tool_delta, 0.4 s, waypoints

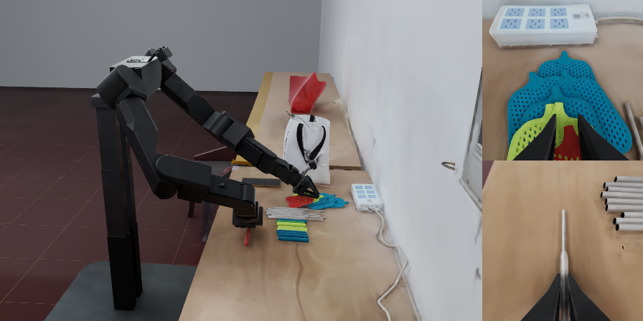R 27 808 1565, 5 71 70, 100 -1 -7, 8. L 293 787 1771, 80 59 -11, -13 0 -99, 22. Camera 821, 0 34 94, 100 0 0

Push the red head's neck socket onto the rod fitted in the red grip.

R500500500500500500492 L500500500500500500478
